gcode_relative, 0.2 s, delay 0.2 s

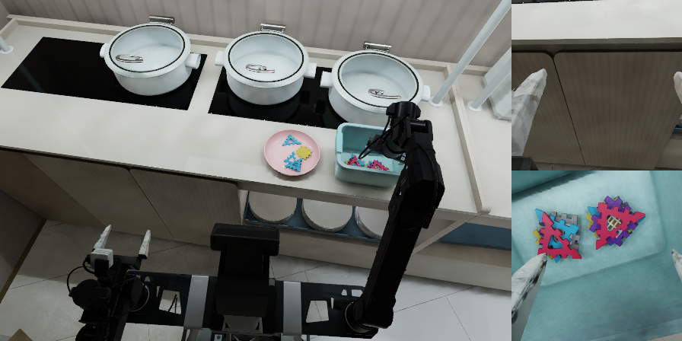R 445 -395 119, 37 -14 -92, -41 -91 -2, 99. L 134 330 112, 100 -1 -6, -1 -100 -6, 99. Camera -120 -27 894, 52 3 -85, 8 -100 1

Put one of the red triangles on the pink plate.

T1 G91 G1 X2.6 Y-2.3 Z-10.7 A-0.1 B0.9 C-0.1 S99.1
